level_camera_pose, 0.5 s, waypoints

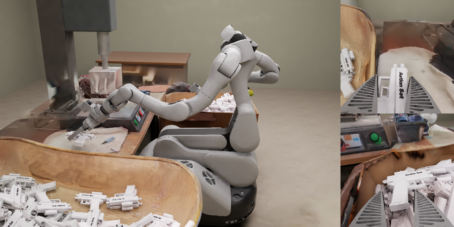R 77 770 2158, -71 66 23, 31 0 95, 71. L -499 703 1600, -73 65 21, 26 -2 97, 73. Camera 777, 0 34 94, 100 0 0
R519692790429566523531500595071 L375676650427565521526498597073

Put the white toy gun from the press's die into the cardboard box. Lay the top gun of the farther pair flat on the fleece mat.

R519692790429566523531500595072 L365686671429567520525498597052
